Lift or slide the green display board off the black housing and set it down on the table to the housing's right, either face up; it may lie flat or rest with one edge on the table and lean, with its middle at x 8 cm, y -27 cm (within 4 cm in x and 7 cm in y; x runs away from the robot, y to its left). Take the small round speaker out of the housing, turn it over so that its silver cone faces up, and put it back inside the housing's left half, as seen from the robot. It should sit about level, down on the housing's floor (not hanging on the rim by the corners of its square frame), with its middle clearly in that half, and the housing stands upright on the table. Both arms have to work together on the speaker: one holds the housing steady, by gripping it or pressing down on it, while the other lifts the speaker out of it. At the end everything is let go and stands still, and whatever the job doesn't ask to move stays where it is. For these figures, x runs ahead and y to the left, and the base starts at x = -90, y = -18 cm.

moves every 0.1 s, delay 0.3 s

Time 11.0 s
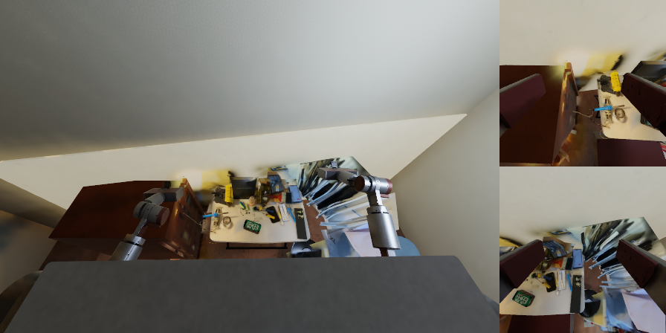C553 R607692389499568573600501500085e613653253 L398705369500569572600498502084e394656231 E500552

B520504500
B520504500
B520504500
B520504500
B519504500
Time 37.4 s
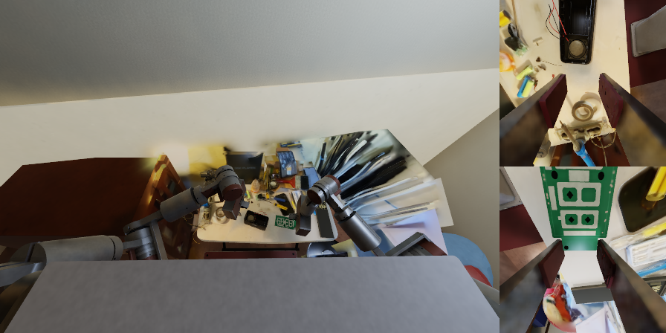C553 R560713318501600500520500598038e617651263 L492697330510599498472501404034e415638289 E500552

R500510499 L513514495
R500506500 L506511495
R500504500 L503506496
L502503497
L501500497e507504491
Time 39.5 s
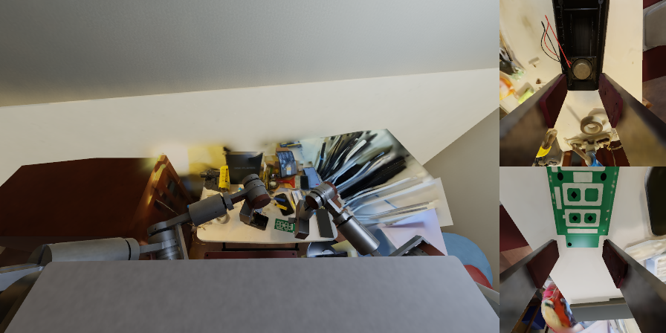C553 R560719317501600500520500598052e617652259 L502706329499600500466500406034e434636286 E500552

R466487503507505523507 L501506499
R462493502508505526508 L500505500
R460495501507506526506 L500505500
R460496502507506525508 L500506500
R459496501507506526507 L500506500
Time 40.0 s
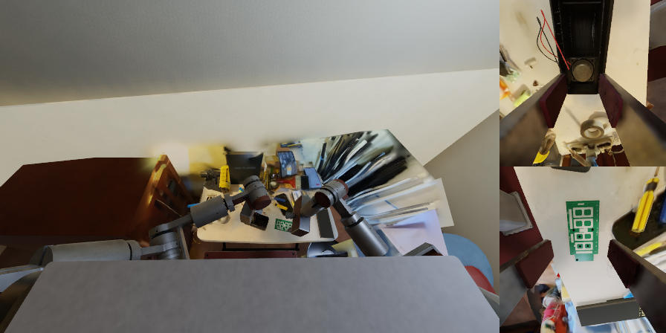C553 R549708319477597507525499597066e619653254 L503708330499600500466500406034e435636284 E500552

R466504502505505518500 L500505500
R473511503502503510500 L500505500
R482510504501501505500 L500504500
R491509503 L500503499
R496505501
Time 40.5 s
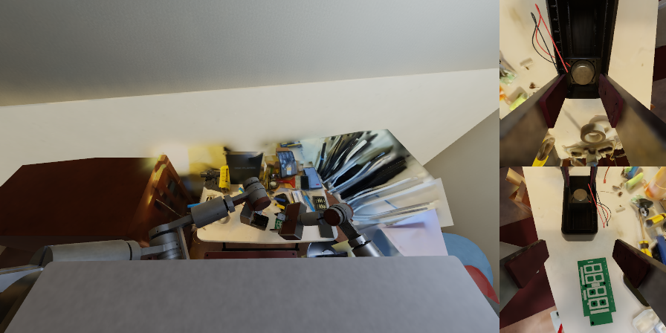C553 R528708321441578522535500594076e619655237 L502711330499600500466500406034e435636284 E500552

R498501500
hold
hold
hold
hold
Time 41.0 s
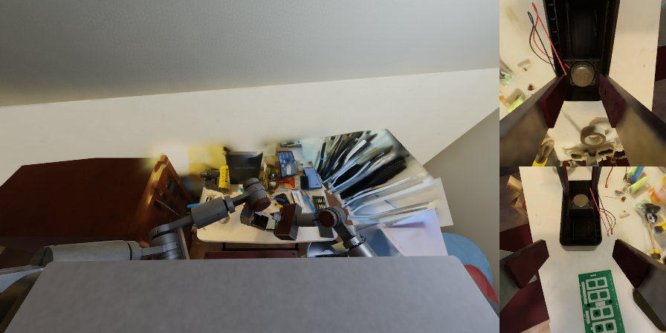C553 R525711321440577522535500594076e616655236 L502712329499600500466500406034e435636284 E500552

R498503501 L501502501
R496506502 L501505501500501500500
R495508502 L500506500
R494508502 L500507500
R494507502 L500508500
R494507502 L500508500
R495507502 L500508500
R495507502 L500508500
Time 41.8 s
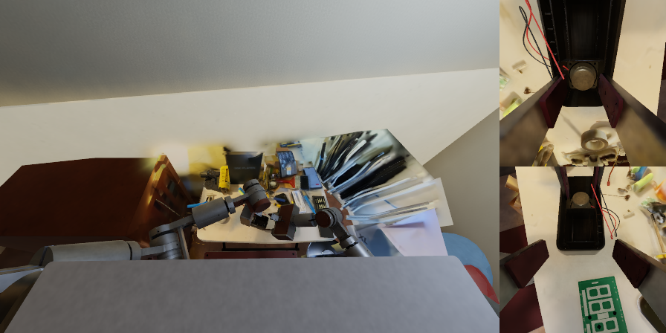C553 R523714322440577522535501594076e614656237 L503715330499600500466500406034e435636284 E500552

R495506502 L500507500
R495506502 L500505500e503502494
R497503501501499500494 L500503500500500500494e503502495
R499501500501500500494 L501501499500500499494
R500500500500500500488 L500500499500500500488
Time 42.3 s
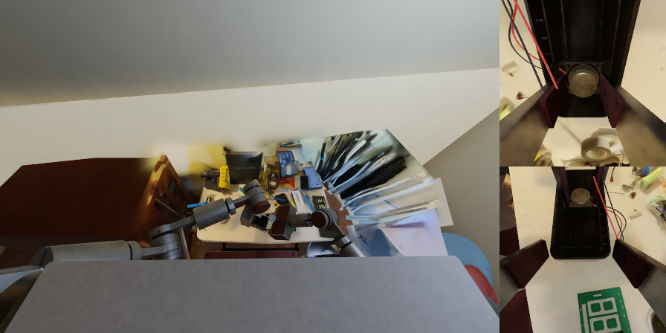C553 R520718323440577522535501594076e612656238 L502719330499600500465500406034e436636283 E500552

R500500500500500500488 L500501499500500500488
R500500500500500500488 L501500500500500500488
R501501500500500500494 L500500500499500500494
R500501500500500500494 L500500500500500500494
R500500500500500500494 L500501500500500500494
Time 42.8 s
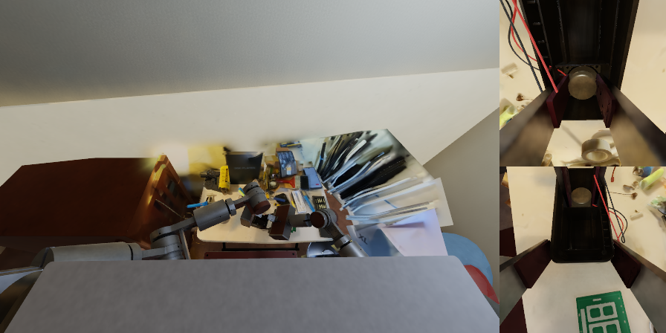C553 R520718323440577523535500594065e612656238 L503719330499600501465500406027e436637282 E500552

R500500500500500500504 L500501500500500500504
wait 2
L500494500
L500488500
L500481500
L500474500
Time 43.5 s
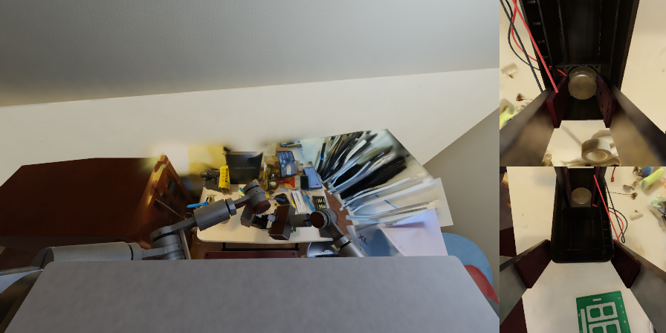C553 R520718323440577523535500594065e612656238 L503718330499600500465500406027e436637283 E500552

L500473500
L500474500
L499478500499499494500
L499483499497497487500
R500501500500500500516 L497491498496496482500
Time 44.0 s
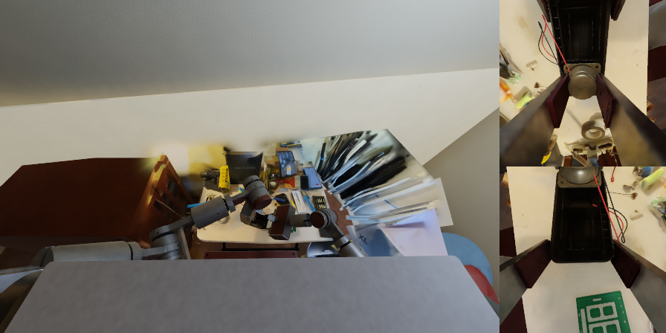C553 R520718323440577523535500594065e612656238 L503705329499600500465500406027e434638282 E500552

R500501500500500500516 L498495497496496479500
R506492498500500500506 L497496497496495478500e455517488
R513484495 L497496497495495477500e453514489
R514479495495501503500 L495497498495496478500
R513476495490503506500 L497496497496495477500
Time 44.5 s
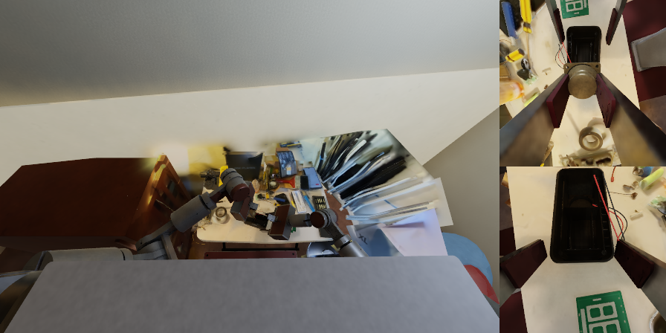C553 R520717323440577523534499594080e612656238 L503699329529596496471504404027e423644277 E500552

R503479499483506512500 L497495497495495477500
R493485502477507517500 L497495497495495477500e471509479
R491487504475507518494 L498495496495495478500e475507480
R489485505475508518494 L496496497495496478500
R488485505475508518493 L497494497495495477500
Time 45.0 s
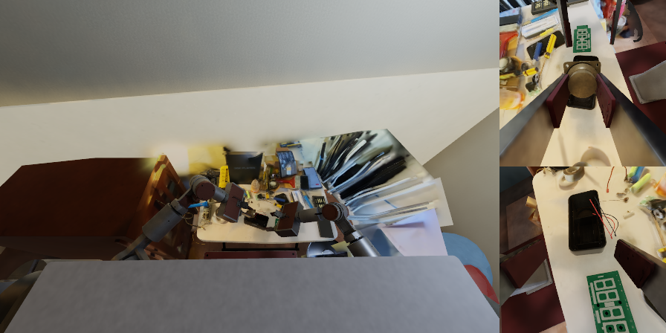C553 R523706321429570509539528588080e614655241 L502695327571570493483507402027e404651265 E500552

R489486504475508518494 L498493497495495477500
R489485505474508519494 L497494497494495477500
R488486505475507519500 L497494498494495477500
R488486505476507518495 L498494498495496478500
R489485505474508518500 L498493498495496479500
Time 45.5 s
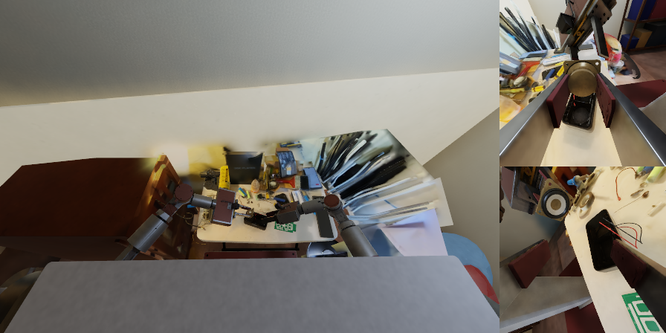C553 R518698323410542493532577555070e606655249 L501691326594534495493505400027e398653256 E500552

R490486505476508517495 L499495499496497485500
R490486505477507517495 L500496500497498490500
R492490503483505513500 L500498500499499495500
R495493502490503508500
R498497501495502503500
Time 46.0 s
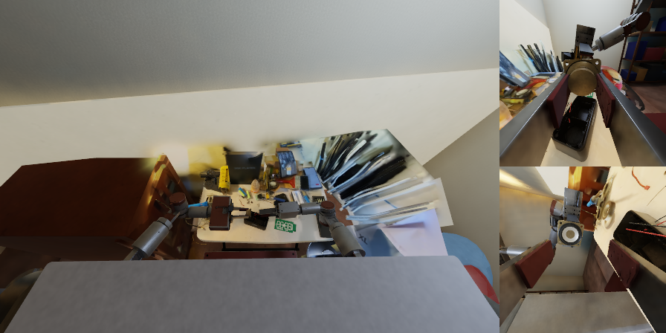C553 R512691325400508496507599510063e597654253 L499689325600502500500499400027e402654254 E500552

Le495500500
Le495500500
hold
hold
hold
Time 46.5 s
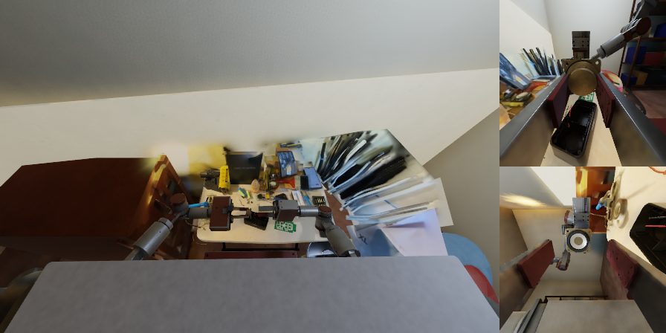C553 R511689326400501498501600500062e594654254 L500688325600500500500499400027e402654255 E500552

R494500500
R489499499
R483499498500500500494
R479499497500500500494
R481499498500499501493
R485500499500499501495
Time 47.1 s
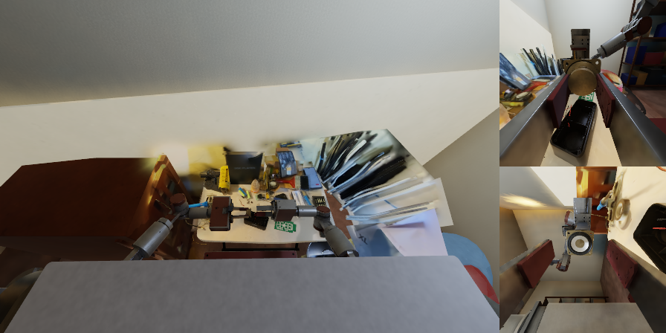C553 R508688326400500499500600500060e592654254 L500688325600500500500499400027e402654255 E500552

R491500500
R494500500
R497500500500500499494
R499500500500500499494
R500501500500500500488
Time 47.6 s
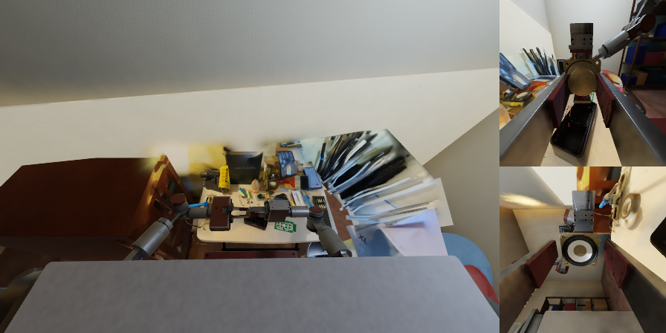C553 R500688325400499498499600500054e588653254 L500688325600500500500499400027e402654255 E500552

R500501500500500500488
R500500500500500500488
R500500499500500500488
R500501500500500500494
R500501500500500500494
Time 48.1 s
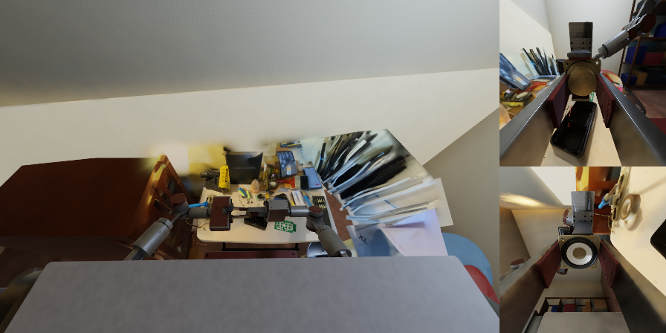C553 R500688325400500498500600500041e588653254 L500688325600500500500499400027e402654255 E500552

R500500500500500500494
R500500500500500500504
hold
hold
L500500500500500500521
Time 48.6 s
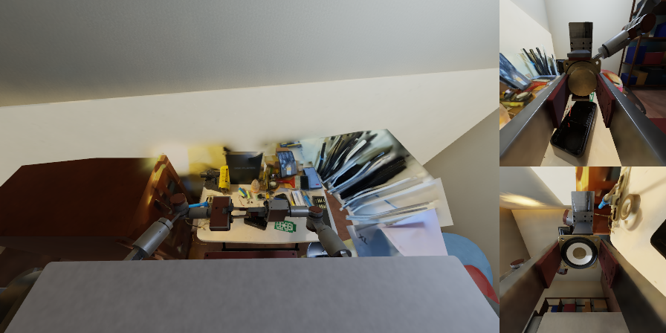C553 R500688325400500498500600500041e588653254 L500688325600500500500499400027e402654255 E500552

L500500500500500500521
L500500500500500500509
hold
hold
hold
L491500500
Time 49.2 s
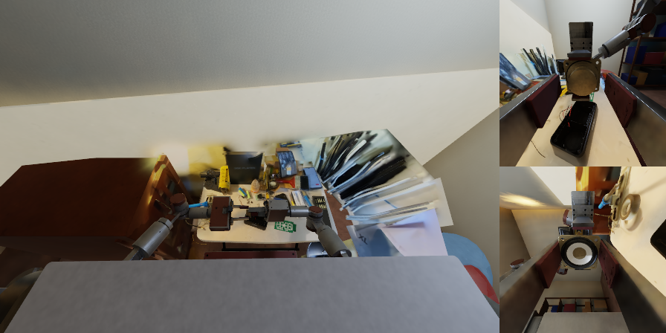C553 R500688325400500498500600500041e588653254 L500688325600500500500499400047e401654255 E500552

L482500500
R502501500500500494500 L470499500
R505502500500500488500 L460497501
R508504499501500479500 L455489500500500501527
R510504500501500472500 L454482500500500501527
R508506501499503471500 L466486499500500500518
R505509503497506472500 L478491499500500500509
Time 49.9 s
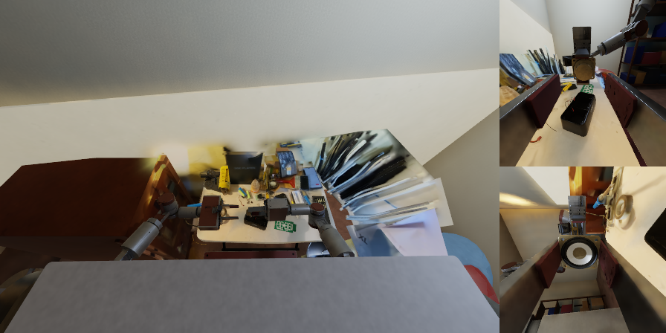C553 R501688325402518498518598499041e591654251 L483685325600501500500499400065e393653253 E500552

R502510504497506473500 L490496500
R501512503497506472500 L497499500e503501497
R500509504497506472500 Le505502497
R500508505496506473500
R500508506496507473500
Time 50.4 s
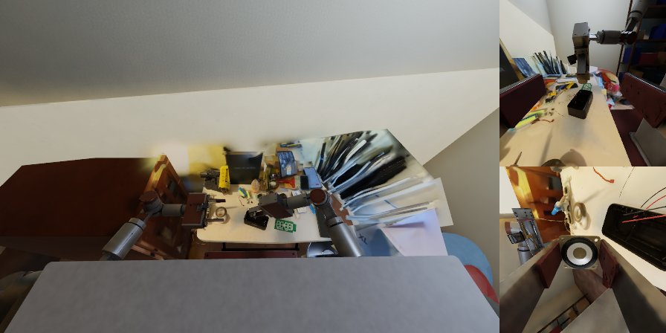C553 R504693326422562503562578490041e595655250 L473681325600501500500499400083e384652250 E500552

R500508505497507472500
R499507505496506472500
R499507505496506472500
R499507505496506475500
R498508504496505477500e467473533
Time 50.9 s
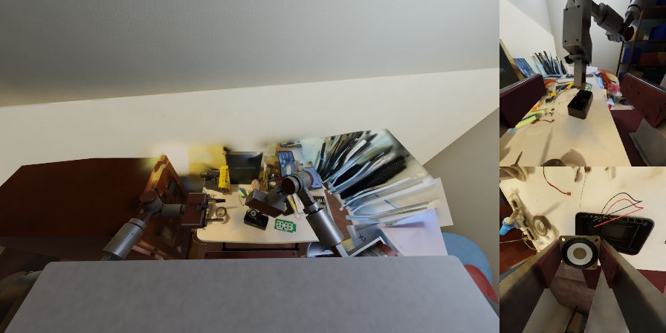C553 R505699328469595503592530473041e580648265 L472681325600501501501499400083e385653249 E500552

R498513503498502487500e485485521
R499516503
R501515500
R500510500
R500505500
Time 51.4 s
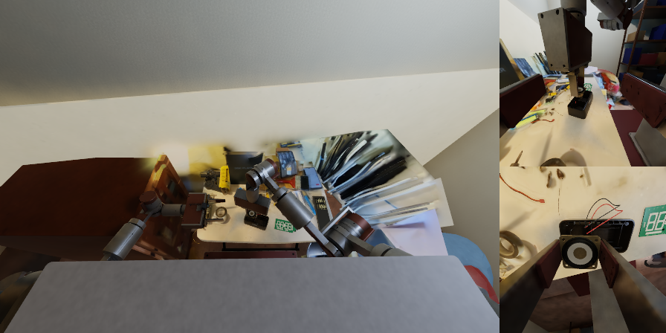C553 R504704329500600499594500466041e565639278 L472681325600501501501499400083e385653249 E500552

Re505501504
Re505501504
hold
hold
hold
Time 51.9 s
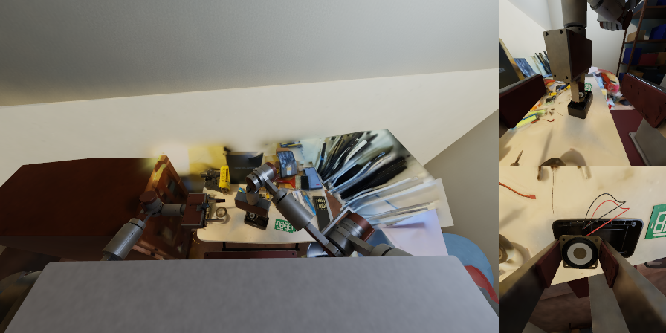C553 R504708329500600499594499467041e566640278 L472681325600501501501499400083e385653249 E500552

R499504501500501501500
R499508501
R499506500500501500500
R500506500
R500508500e506500505
R500506500e507500507
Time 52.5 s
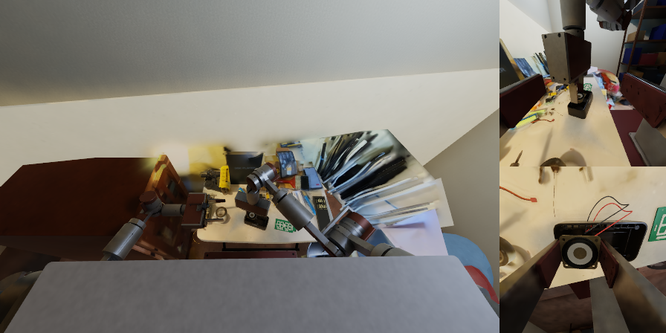C553 R504710330500600499594500465041e567640278 L472681325600501501501499400083e385653249 E500552

R501506501
R500508500
R500505500
R500506500
R500509500
